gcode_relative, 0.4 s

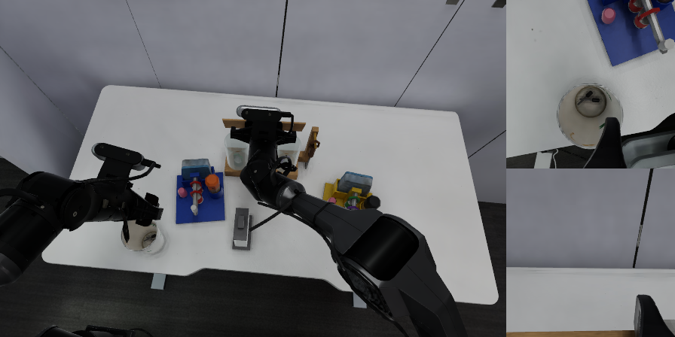R 512 37 231, 92 3 -40, 2 -100 -3, 30. L 255 257 290, 31 -6 -95, -18 -98 0, 56. Camera 83 24 858, 42 4 -91, 9 -100 0

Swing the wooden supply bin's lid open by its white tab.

T1 G91 G1 X22.3 Y1.4 Z-1.6 A0.0 B-1.2 C-0.1 S24.9
T2 G91 G1 X0.0 Y0.0 Z0.0 A0.0 B0.0 C0.0 S56.0
